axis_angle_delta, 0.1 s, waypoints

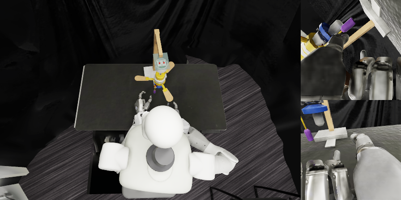R 417 -86 111, 95 18 24, -3 -74 67, 42, tips -45 -75 201, -41 -125 201, -17 -80 100, 3 -81 93, 21 -87 83. L 471 95 105, 82 -50 -27, 51 86 -4, 44, tips -39 76 200, -37 131 200, -13 80 100, 8 81 93, 26 87 83. Camera 1 43 1275, 35 2 -94, 9 -100 1

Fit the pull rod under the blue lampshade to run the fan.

done
